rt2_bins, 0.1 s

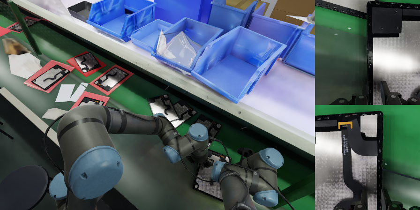R 494 -224 31, -5 22 -97, 23 -95 -23, 22. L 459 -89 32, 5 -22 -97, 23 -95 22, 20. Camera 51 -115 975, 50 37 -78, 59 -80 0

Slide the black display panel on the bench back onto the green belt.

0 132 127 128 129 128 127 194 133 127 128 128 128 127 197
